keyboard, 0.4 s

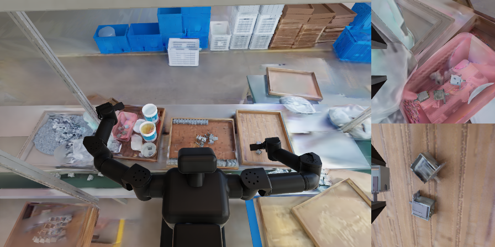R 589 1202 582, 33 88 33, -6 -33 94, 47. L -601 1045 739, -34 92 21, 55 37 -75, 38. Camera 1274, -2 83 56, 100 2 0

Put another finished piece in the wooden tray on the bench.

R> f18 s1 x11
